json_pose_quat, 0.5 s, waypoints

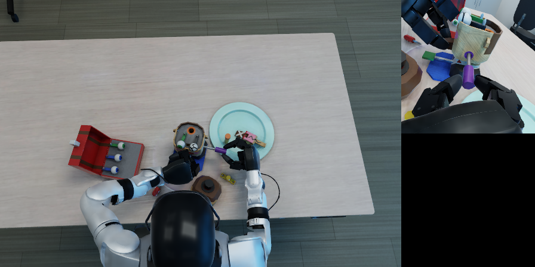R 316 -124 87, 31 89 -32, 93 -22 29, 16, tips -8 71 128, -9 94 128, -47 40 57. L 295 8 80, 77 -18 -61, -21 -98 1, 23, tips 3 68 122, 2 99 128, 45 46 56. Camera 28 -32 1064, 34 -1 -94, -1 -100 1
{"right": {"position": [0.316, -0.124, 0.087], "rotation": [0.259, -0.580, -0.570, -0.521], "gripper": 0.016, "thumb": [-0.008, 0.071, 0.128], "index": [-0.009, 0.094, 0.128], "middle": [-0.047, 0.040, 0.057]}, "left": {"position": [0.295, 0.008, 0.080], "rotation": [0.053, 0.893, -0.094, 0.437], "gripper": 0.023, "thumb": [0.003, 0.068, 0.122], "index": [0.002, 0.099, 0.128], "middle": [0.045, 0.046, 0.056]}}

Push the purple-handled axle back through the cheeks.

{"right": {"position": [0.320, -0.107, 0.087], "rotation": [0.259, -0.578, -0.572, -0.521], "gripper": 0.000}, "left": {"gripper": 0.000, "thumb": [0.003, 0.069, 0.122]}}
